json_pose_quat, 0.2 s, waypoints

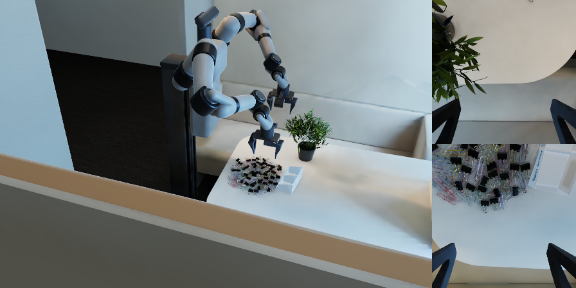R 350 -147 199, -1 -2 -100, 100 -1 0, 89. L 341 192 224, -2 2 -100, -100 -3 2, 89. Base. Camera 642 -1595 1248, -27 78 -56, 94 33 0
{"right": {"position": [0.350, -0.147, 0.199], "rotation": [0.005, 0.711, 0.703, -0.008], "gripper": 0.089}, "left": {"position": [0.341, 0.192, 0.224], "rotation": [0.001, -0.716, 0.698, 0.016], "gripper": 0.089}, "base": [0.000, 0.000, 0.000]}

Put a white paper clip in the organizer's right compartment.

{"right": {"position": [0.355, -0.120, 0.194], "rotation": [0.010, 0.708, 0.706, -0.001]}}
